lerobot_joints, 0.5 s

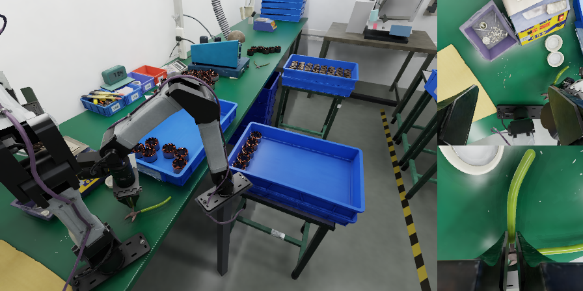R joints 65 99 64 -50 12 84, 135 85 199, 23 -2 -97, -33 -94 -6, 9. L joints 12 85 108 -86 6 10, 274 244 465, 47 -1 -88, 1 -100 2, 87. Camera -377 124 815, 59 -47 -65, -62 -79 0
{"right_j1.pos": 65.3, "right_j2.pos": 99.4, "right_j3.pos": 64.4, "right_j4.pos": -50.2, "right_j5.pos": 12.4, "right_j6.pos": 84.4, "right_grip.pos": 10, "left_j1.pos": 12.0, "left_j2.pos": 84.6, "left_j3.pos": 108.0, "left_j4.pos": -86.0, "left_j5.pos": 6.1, "left_j6.pos": 9.5, "left_grip.pos": 100}

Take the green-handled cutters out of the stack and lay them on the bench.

{"right_j1.pos": 65.9, "right_j2.pos": 101.0, "right_j3.pos": 62.1, "right_j4.pos": -49.7, "right_j5.pos": 14.4, "right_j6.pos": 86.0, "right_grip.pos": 0, "left_j1.pos": 12.0, "left_j2.pos": 84.6, "left_j3.pos": 108.0, "left_j4.pos": -86.0, "left_j5.pos": 6.1, "left_j6.pos": 9.5, "left_grip.pos": 100}
